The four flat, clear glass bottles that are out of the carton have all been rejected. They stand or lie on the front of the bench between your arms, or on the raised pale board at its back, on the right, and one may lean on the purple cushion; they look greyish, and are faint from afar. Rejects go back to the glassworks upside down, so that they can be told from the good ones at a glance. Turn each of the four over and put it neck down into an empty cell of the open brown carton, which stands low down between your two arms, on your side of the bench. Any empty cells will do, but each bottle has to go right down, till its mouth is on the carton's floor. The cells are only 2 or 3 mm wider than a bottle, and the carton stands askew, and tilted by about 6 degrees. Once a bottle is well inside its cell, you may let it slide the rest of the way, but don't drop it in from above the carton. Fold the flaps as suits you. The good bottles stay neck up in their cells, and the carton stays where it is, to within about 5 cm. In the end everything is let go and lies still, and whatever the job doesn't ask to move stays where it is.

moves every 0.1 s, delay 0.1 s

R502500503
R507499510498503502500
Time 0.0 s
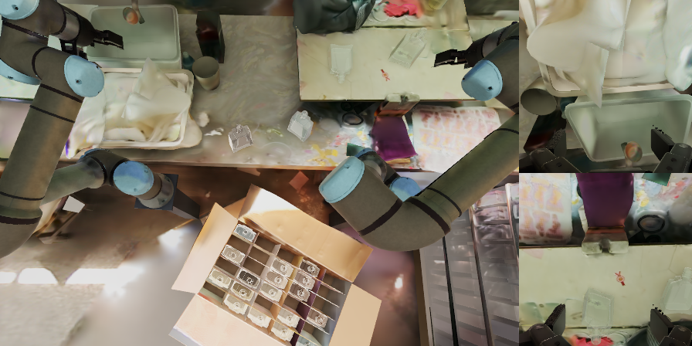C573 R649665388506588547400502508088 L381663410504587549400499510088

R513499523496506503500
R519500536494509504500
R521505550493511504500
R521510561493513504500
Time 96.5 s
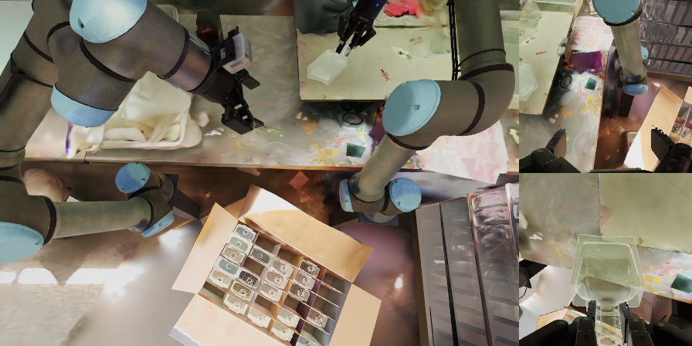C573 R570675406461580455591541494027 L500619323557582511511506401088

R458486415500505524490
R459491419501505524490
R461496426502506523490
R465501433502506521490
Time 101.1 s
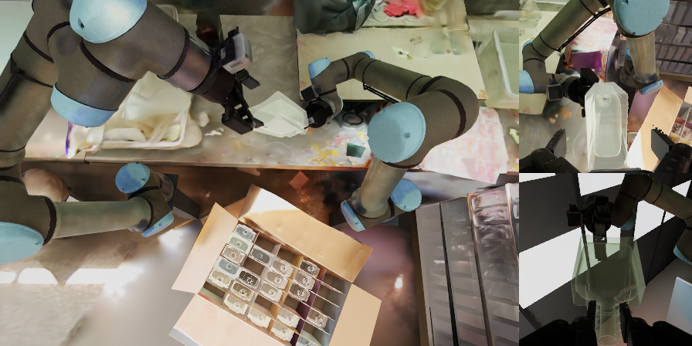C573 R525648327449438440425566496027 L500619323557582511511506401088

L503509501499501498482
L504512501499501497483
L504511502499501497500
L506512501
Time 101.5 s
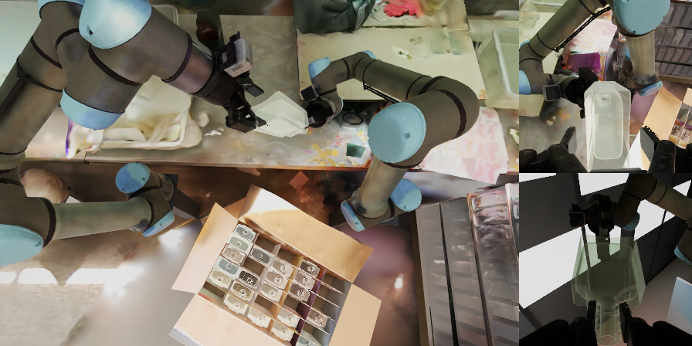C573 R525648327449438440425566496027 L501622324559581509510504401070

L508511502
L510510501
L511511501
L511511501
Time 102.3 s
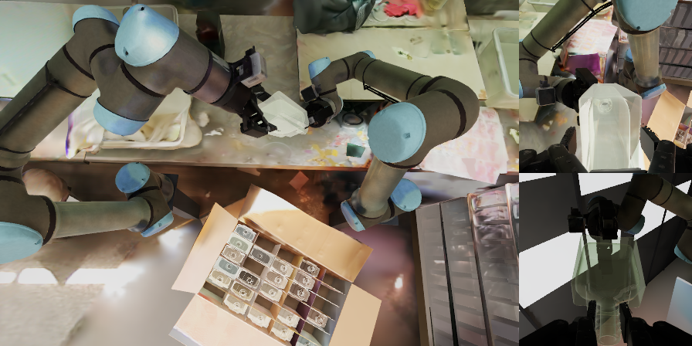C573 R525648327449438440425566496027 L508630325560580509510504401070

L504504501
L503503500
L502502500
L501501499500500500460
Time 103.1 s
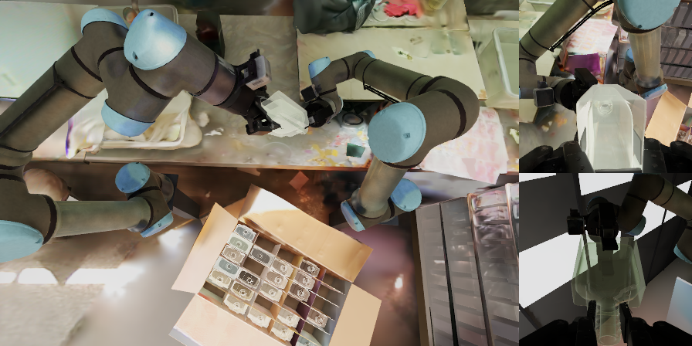C573 R525648327449438440425566496027 L509632325559580509510504401050

R499500500 L499499500500500500460
L499499500500500500460
hold
R499500500500500500540 L500499500
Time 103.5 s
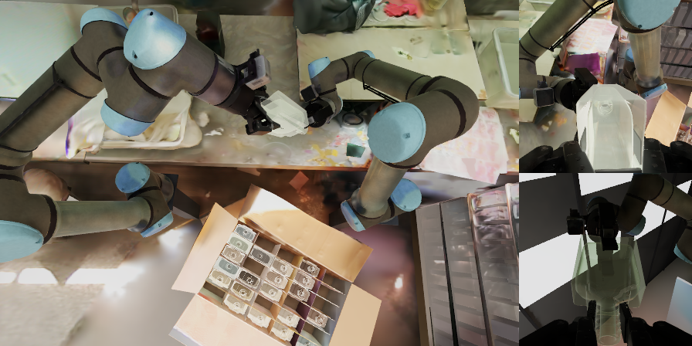C573 R525648327449438440425566496027 L509632325559580509510504401050

R499499500500500500540 L499498500
R499499500500500500540
R500500500500501500540
R500500500500501500540 L498497499
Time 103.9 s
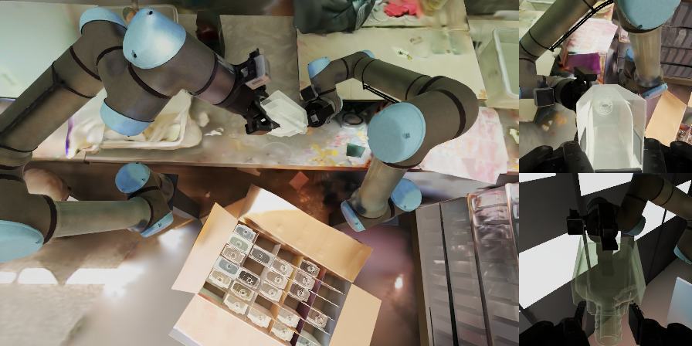C573 R525648327449438440425566496054 L509632325559580509510504401050

R500500500500500500527 L497495499
R500496505500500500515 L493492498
R501493509 L491490498
R501491513 L489488498
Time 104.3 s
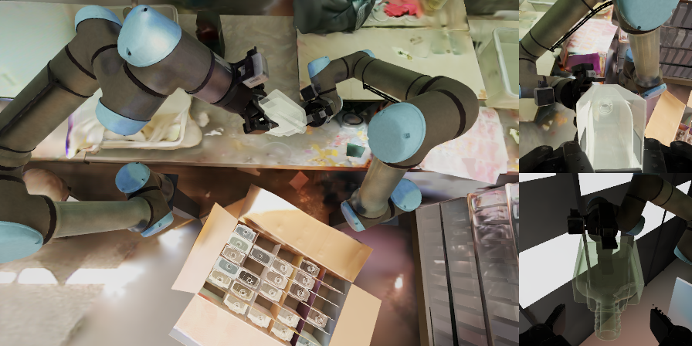C573 R525647327449438440425566496088 L508630324559580509510504401050

R501492514 L490488499
R501492514 L489488499
R501492514 L489489498
R501491513 L489488498
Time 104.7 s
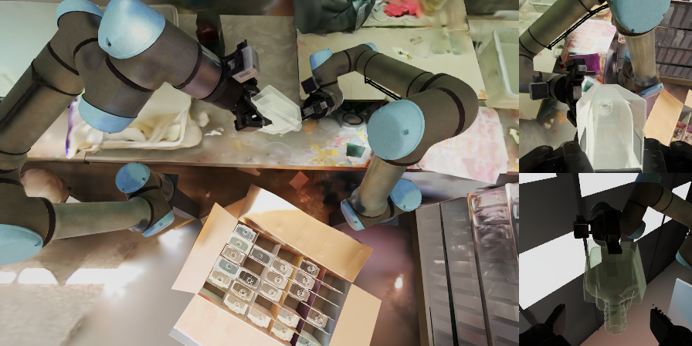C573 R525644332449438440425566496088 L504626324559580509510504401050

R500491513 L490488498
R500495509 L494492499
R500498505 L497497499
hold
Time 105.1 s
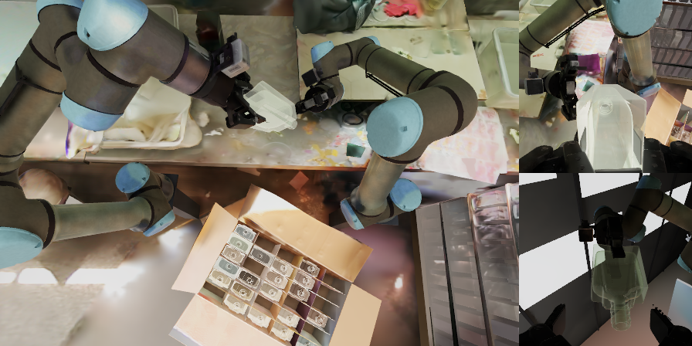C573 R525641336449438440425566496088 L501622324559580509510504401050

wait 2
L503505498499500501490
L512518491498502504490
L524537479496505508490
L535557464496508513490
L539575448496510517490
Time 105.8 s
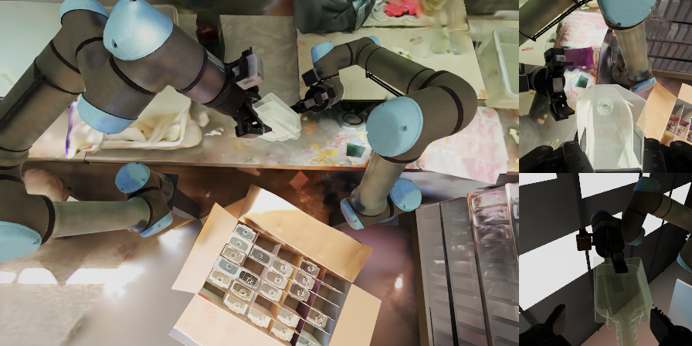C573 R526641336449438441425566496088 L506630319555584504506502400050

L539590430498512521490
L532603414500514523490
L521612400503515525490
L505617393507516524490
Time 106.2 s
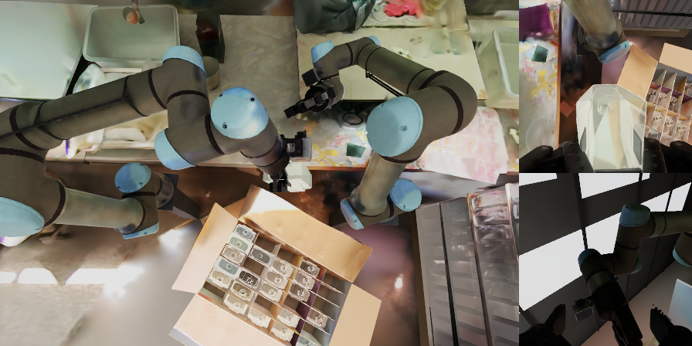C573 R526641336449438441425566496088 L518663292531595496490499401050

L498575430505510515490
L487574430507511514490
L476581426510512515490
L477572432509511513490
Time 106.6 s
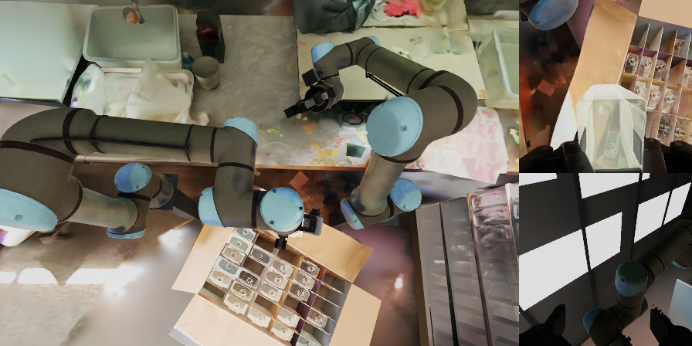C573 R526641336449438441425566496088 L517695262509600501474504403050

L471564444510510510490
L465564446510511509490
L452579434513514511490
L461558455510510507490
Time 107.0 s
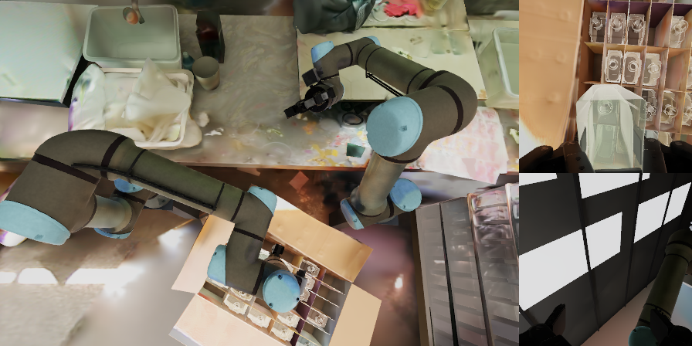C573 R526641336449438441425566496088 L504722239495599515459512410050

L474536473507506504490
L488516489503503502490
L497505498
hold
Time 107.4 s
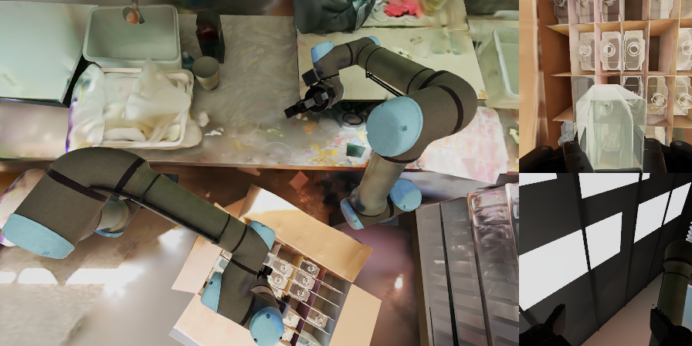C573 R526641336449438441425566496088 L495734229492597523451516414050

hold
hold
L499506501
L499510501
L498514501
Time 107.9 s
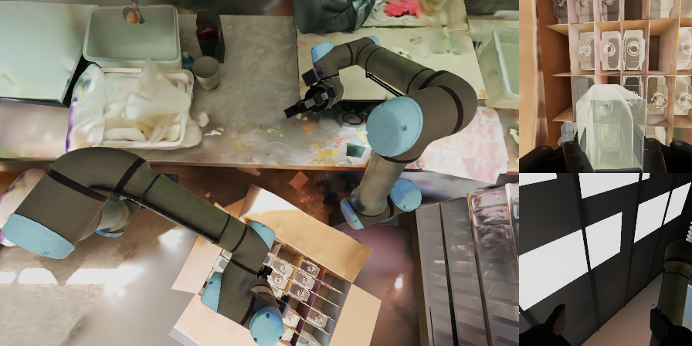C573 R526641336449438441425566496088 L495735229492597523451516414050

L498514501
L499514502
L500514502
L500510502
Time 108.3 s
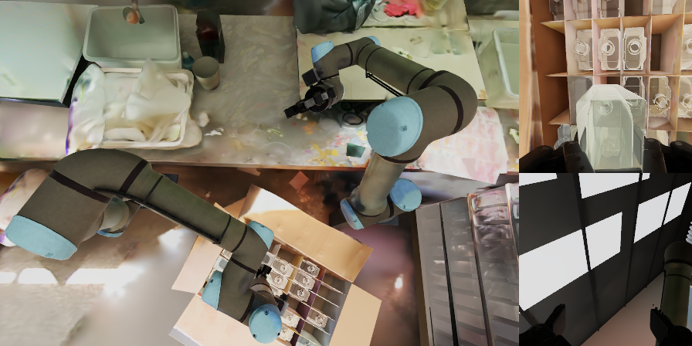C573 R526641336449438441425566496088 L495739230492597523451516414050

L499510502
L500510502
L500511503
L500510502
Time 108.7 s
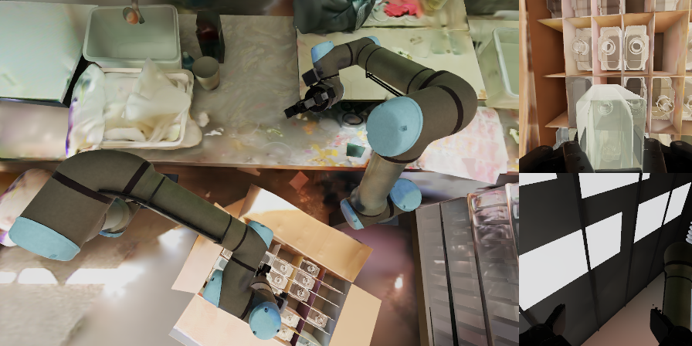C573 R526641336449438441425566496088 L495743230492597523451516414050

L500509502
L500508502
L500507502
L500505502
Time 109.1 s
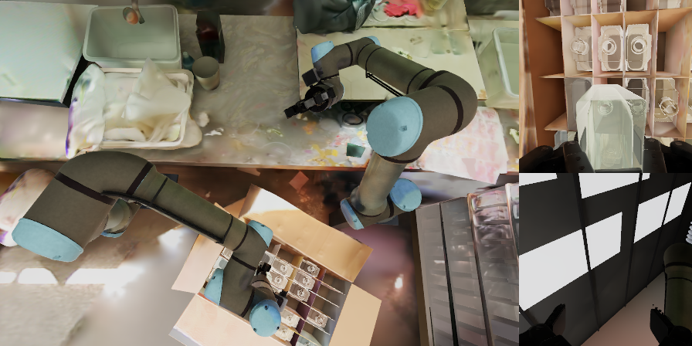C573 R526641336449438441425566496088 L495746231492597523451516414050

L500505501
L499505501
L499506500
L499506500
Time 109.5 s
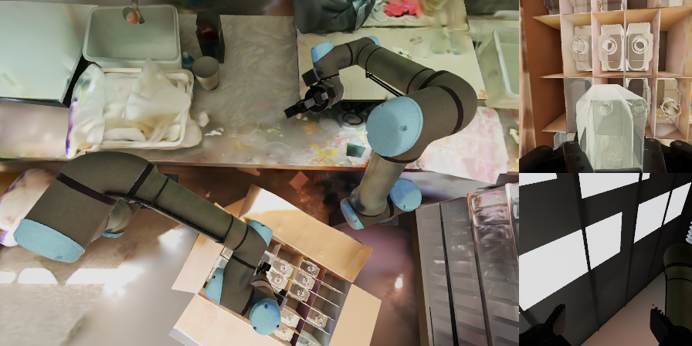C573 R526641336449438441425566496088 L495747231492597523451516414050

L500505500
L499505500
L499504500
L499504500
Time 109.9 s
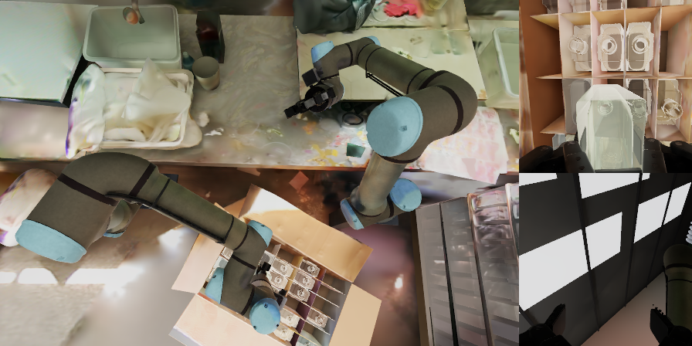C573 R526641336449438441425566496088 L495749231492597523451516414050

L499503500
L499503500
L499504500
L499504500
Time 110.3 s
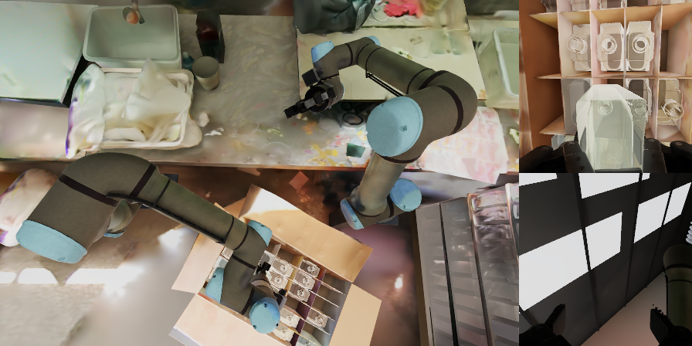C573 R526641336449438441425566496088 L495750231492597523451516414050

L499504500
L499503500
L499504500
L499504500
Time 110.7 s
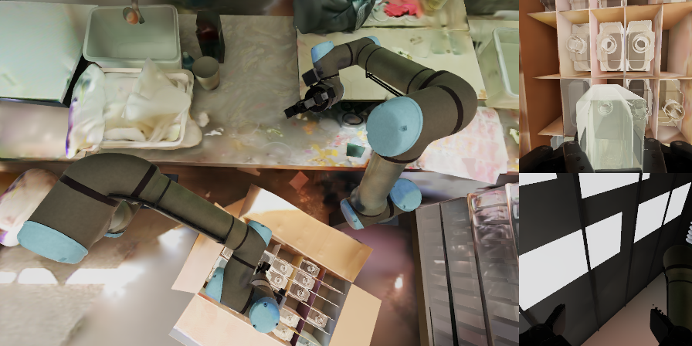C573 R526641336449438441425566496088 L495751231492597523451516414050

L499504500
L500502500
hold
hold
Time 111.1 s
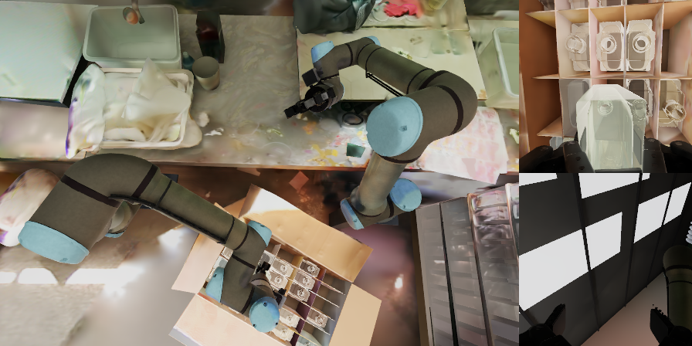C573 R526641336449438441425566496088 L494752231492597523451516414050

hold
L499501498
L498500496
L499501498498500501490
L501501501495500503490
L502502504493500504490
L502501505492500504490
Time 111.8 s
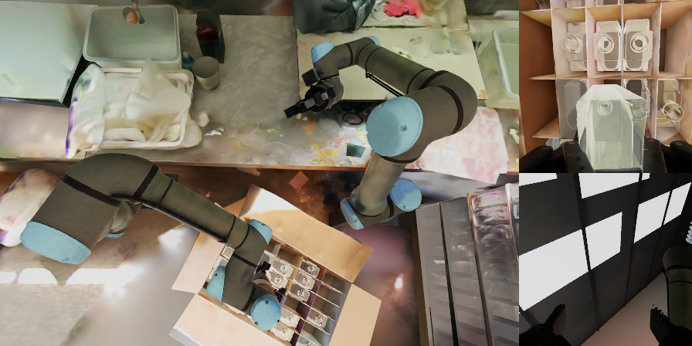C573 R526641336449438441425566496088 L494753231490597520451512414050

L502502506492499504490
L503503506491499504490
L502504505493499503490
L502505504494500503490
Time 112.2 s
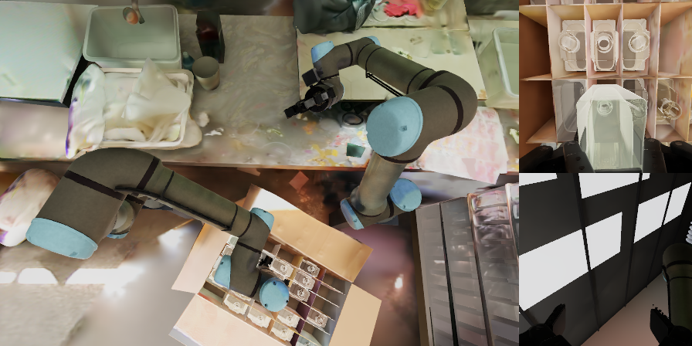C573 R526641336449438441425566496088 L495754233484598510451501413050

L500507502497500501490
L500510501
L498513500
L498514500
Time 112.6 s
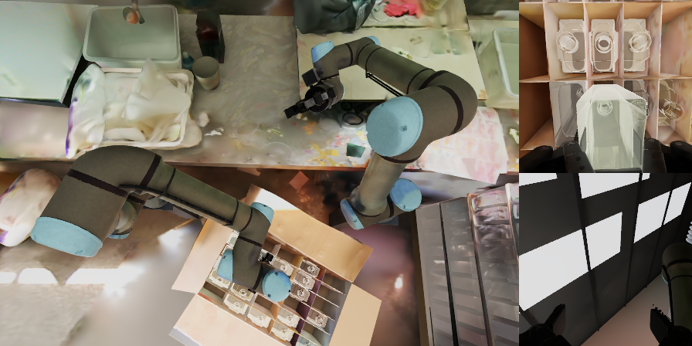C573 R526641336449438441425566496088 L495756234483598506451497413050

L498515500
L498515500
L498515500
L498515500
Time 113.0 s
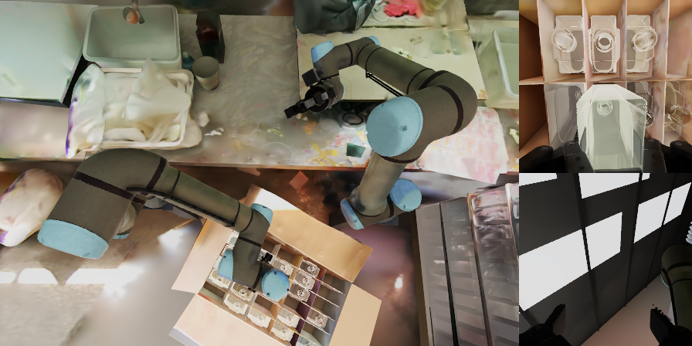C573 R526641336449438441425566496088 L495762234483598506451497413050

L498513500
L499512500
L499508500
L499506500
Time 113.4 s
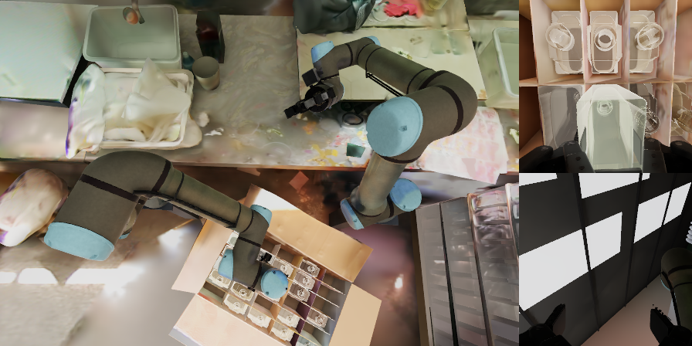C573 R526641336449438441425566496088 L495766234483598506451497413050

L499503500500500501514
L499503500500500501512
L499502500500500500512
L500501500500500500508
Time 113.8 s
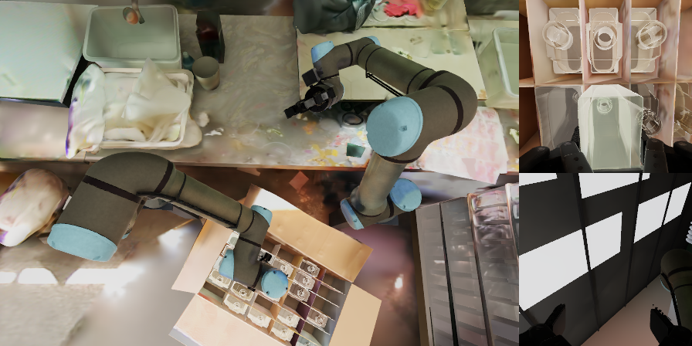C573 R526641336449438441425566496088 L494767234482598506451497413058

hold
hold
L500497500
L501494500
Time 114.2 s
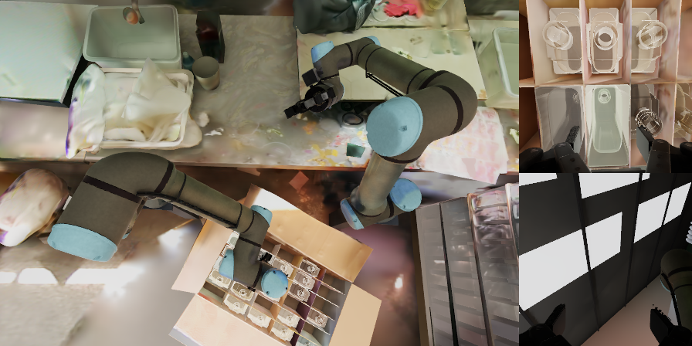C573 R526641336449438441425566496088 L494768234482598506451497413062

L502488499
L503485499
L503483499500500499526
L503483499500500499526
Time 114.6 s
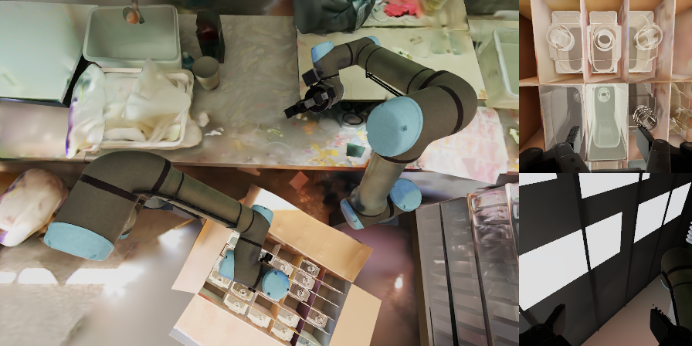C573 R526641336449438441425566496088 L495764234482598506451497413062

L504483499500500500525
L504483499500500500511
L504483499
L503483499
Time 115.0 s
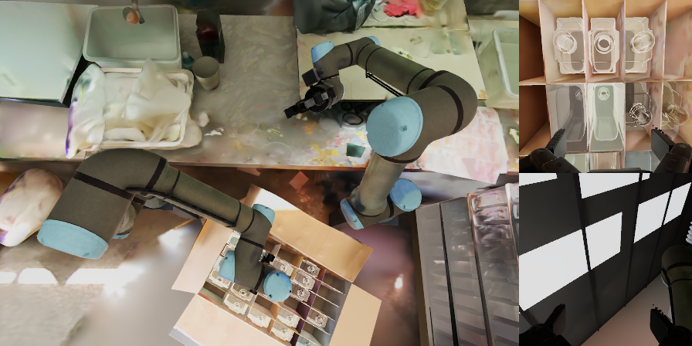C573 R526641336449438441425566496088 L496758233482598506451497413088

L503483499
L503483499
L504482499
L504483499
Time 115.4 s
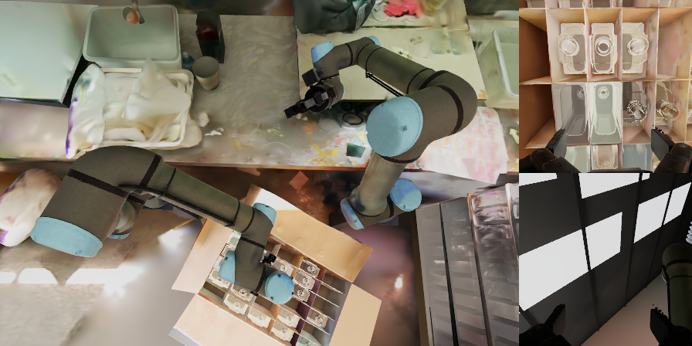C573 R526641336449438441425566496088 L497753233482598506451497413088

L502489499
L501494500
hold
hold
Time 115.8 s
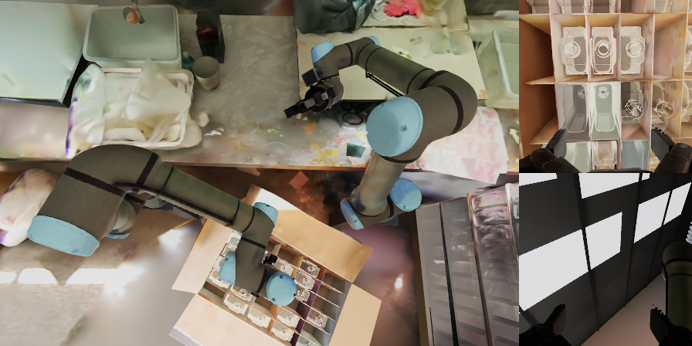C573 R526641336449438441425566496088 L497749233482598506451497413088

hold
hold
hold
hold
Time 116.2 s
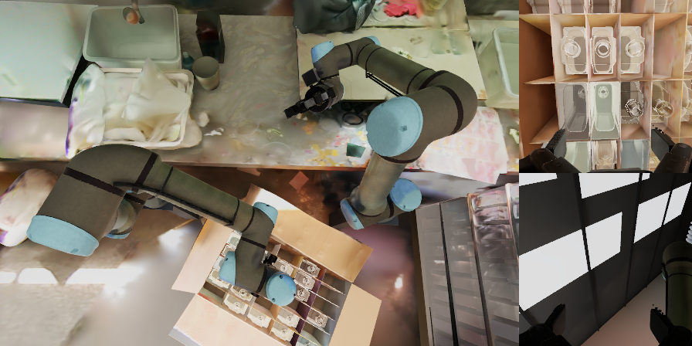C573 R526641336449438441425566496088 L497749233483598506451497413088

hold
hold
hold
hold
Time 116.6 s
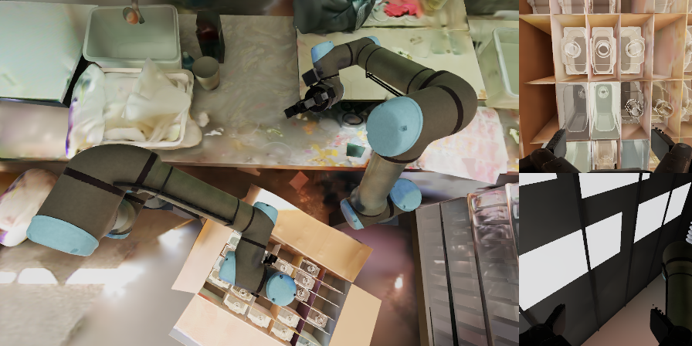C573 R526641336449438441425566496088 L497749233483598506451497413088

hold
hold
hold
hold
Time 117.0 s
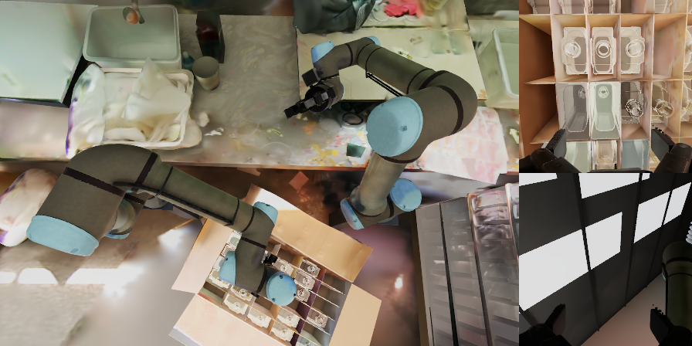C573 R526641336449438441425566496088 L498749233483598506451497413088

done
